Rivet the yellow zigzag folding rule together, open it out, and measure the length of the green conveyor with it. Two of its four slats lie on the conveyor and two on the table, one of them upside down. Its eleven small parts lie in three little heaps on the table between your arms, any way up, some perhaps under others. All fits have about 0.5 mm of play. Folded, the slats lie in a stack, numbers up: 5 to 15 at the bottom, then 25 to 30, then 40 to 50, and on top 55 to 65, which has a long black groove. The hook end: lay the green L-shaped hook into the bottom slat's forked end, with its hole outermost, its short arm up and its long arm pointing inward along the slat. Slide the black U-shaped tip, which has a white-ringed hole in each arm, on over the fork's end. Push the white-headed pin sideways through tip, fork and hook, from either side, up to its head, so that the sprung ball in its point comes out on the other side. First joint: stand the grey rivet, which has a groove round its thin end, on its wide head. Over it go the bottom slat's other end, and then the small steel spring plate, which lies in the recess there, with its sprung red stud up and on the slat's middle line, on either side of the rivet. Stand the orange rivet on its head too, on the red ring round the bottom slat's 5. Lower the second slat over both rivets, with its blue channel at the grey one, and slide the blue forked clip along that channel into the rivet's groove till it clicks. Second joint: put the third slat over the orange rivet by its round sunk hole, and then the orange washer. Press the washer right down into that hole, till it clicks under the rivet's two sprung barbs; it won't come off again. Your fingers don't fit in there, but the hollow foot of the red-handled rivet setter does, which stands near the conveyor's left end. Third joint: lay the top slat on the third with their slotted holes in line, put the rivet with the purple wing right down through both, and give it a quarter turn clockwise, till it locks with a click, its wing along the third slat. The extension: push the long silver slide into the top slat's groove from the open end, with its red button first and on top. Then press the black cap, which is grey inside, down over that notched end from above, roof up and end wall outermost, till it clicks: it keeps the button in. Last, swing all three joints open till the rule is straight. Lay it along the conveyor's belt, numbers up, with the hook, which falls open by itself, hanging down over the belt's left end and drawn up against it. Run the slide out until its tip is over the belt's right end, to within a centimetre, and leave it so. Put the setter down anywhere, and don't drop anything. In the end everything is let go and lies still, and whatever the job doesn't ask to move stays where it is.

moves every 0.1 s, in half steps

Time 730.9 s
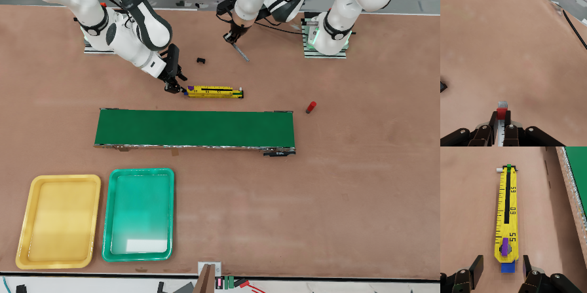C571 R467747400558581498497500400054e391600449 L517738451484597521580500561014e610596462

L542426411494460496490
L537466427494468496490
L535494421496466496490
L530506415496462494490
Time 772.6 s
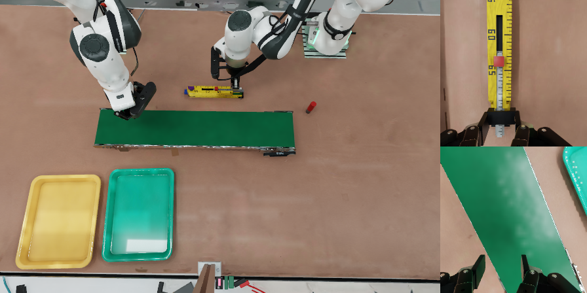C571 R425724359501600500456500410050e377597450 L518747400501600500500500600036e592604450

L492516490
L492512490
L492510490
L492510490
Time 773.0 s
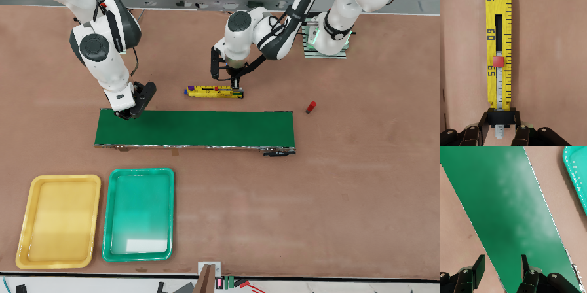C571 R425724359501600500456500410050e377597450 L517748400501600500501500600036e592604450

L494510490
L494508492
L494504492
L494500494
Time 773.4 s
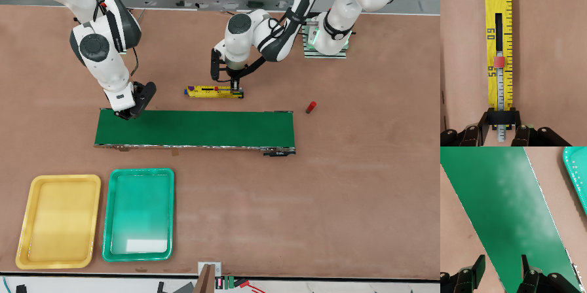C571 R425724359501600500456500410050e377597450 L517749399501600500502500600036e591605449

L494498496
L496498498
hold
hold
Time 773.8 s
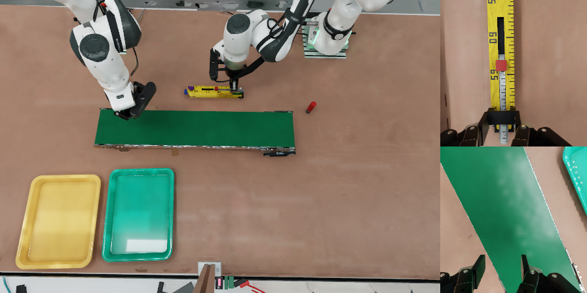C571 R425724359501600500456500410050e377597450 L516749399500600499503501600036e591605449

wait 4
L504506502
L504510502
L504510502
L502510500
L500508500
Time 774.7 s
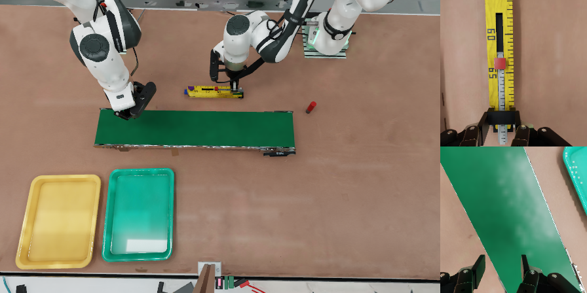C571 R425724359501600500456500410050e377597450 L517750399501600500503500600036e590606449

L498506500
L498504500
L496504498
L496502498
L496502498
L496502498
L494500498
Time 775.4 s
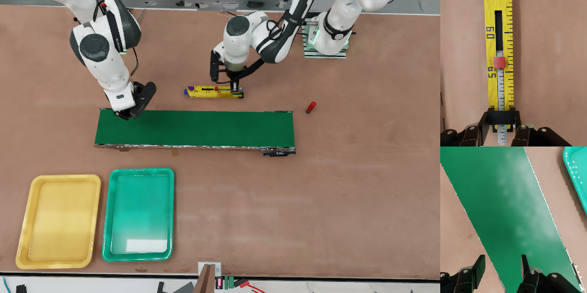C571 R425724359501600500456500410050e377597450 L517751399502600500503500600036e590606449

L496502498
hold
hold
hold
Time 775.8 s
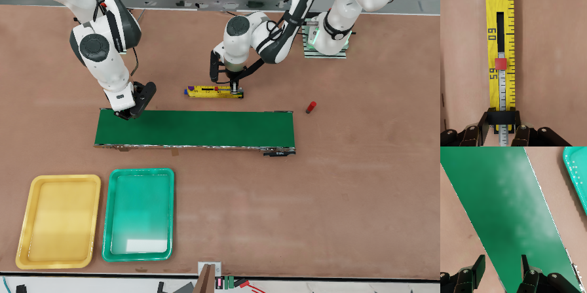C571 R425724359501600500456500410050e377597450 L517751399501600499503501600036e589606449

hold
hold
hold
L498498504
L498498504
L498498504
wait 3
L500502500
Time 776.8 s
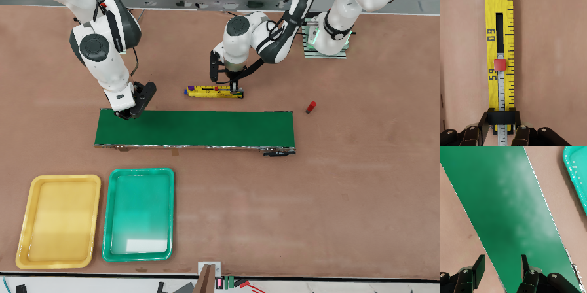C571 R425724359501600500456500410050e377597450 L517751399501600500502500600036e589606449

L500506500
L500506500
L500506500
L500506500
L500506500
L500506500
L500506500
L500506500
L500506500
L502494500
L502482500
L502482500
L502482500
L502488500
L502494500
L502498500
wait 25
L502492500
L502488500
L502488500
L500490498
L500490498
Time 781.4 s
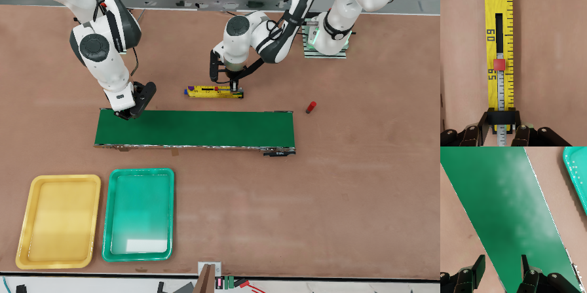C571 R425724359501600500456500410050e377597450 L517751399501600500502500600036e590606449

L500492498
L502494498
L502496498
hold
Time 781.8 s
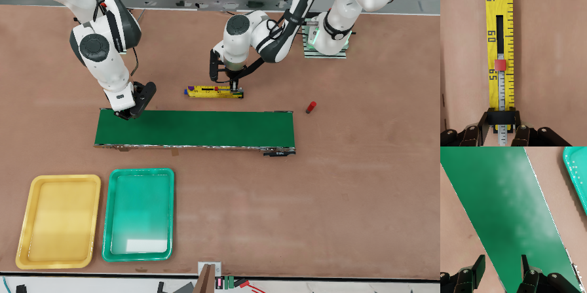C571 R425724359501600500456500410050e377597450 L516750399501600500502500600036e590606449

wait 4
L502506502
L502510502
L502510502
L502510502
L502510502
L502510502
L502510502
L500508500
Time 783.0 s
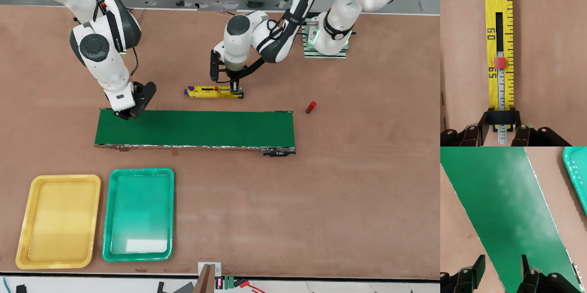C571 R425724359501600500456500410050e377597450 L517750399501600500502500600036e590606449

L498506498
L496506498
L494504498
L496504498
L496504498
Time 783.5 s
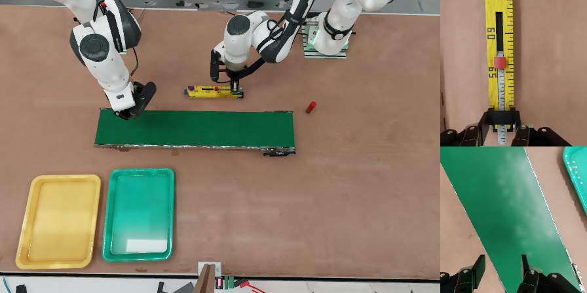C571 R425724359501600500456500410050e377597450 L517751399501600500502500600036e590606449

L496504498
L498504500
hold
hold
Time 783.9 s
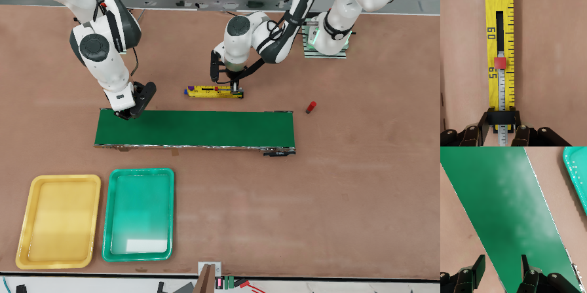C571 R425724359501600500456500410050e377597450 L517751399501600499502501600036e590606449

hold
hold
hold
hold
hold
hold
hold
hold
hold
L498498500
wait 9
L500504500
L500508500
L500508500
L500508500
L500508500
L500508500
L500508500
L500506498
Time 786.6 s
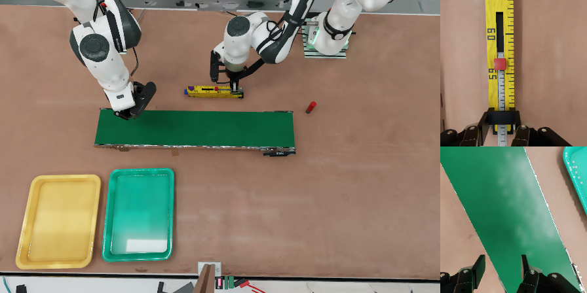C571 R425724359501600500456500410050e377597450 L517752399501600500502500600036e589606448

L500506500
L500504500
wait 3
L498506500
L498510500
L498514500
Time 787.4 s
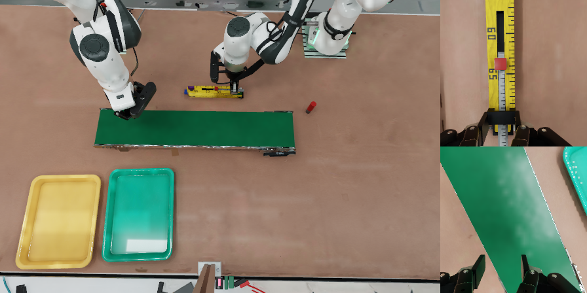C571 R425724359501600500456500410050e377597450 L517752399501600500502500600036e589606448

L500518500
L500516500
L500512498
L500510498
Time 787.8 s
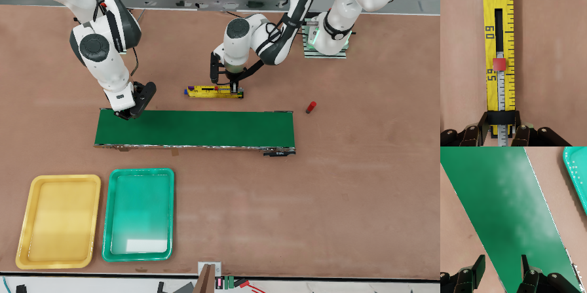C571 R425724359501600500456500410050e377597450 L517754399501600500502500600036e588607448

L500512498
L500512498
L500512498
L500512498
L500512498
L500512498
L500512498
L500512498
L500512498
L500512498
L500512498
L500506498
L500500498
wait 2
L500500498500502498514
L500500498500502498511
L500500498500502498511
